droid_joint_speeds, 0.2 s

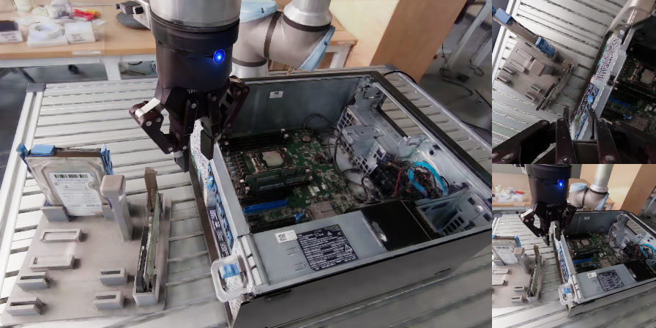R joints 48 -85 101 -108 -90 298, 473 -247 222, -1 0 -100, -36 93 1, 31. Camera 740 -303 492, -63 30 -72, 31 94 12

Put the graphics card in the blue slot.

[-0.09, 0.22, -0.22, 0.02, -0.01, 0.73, 0.65]
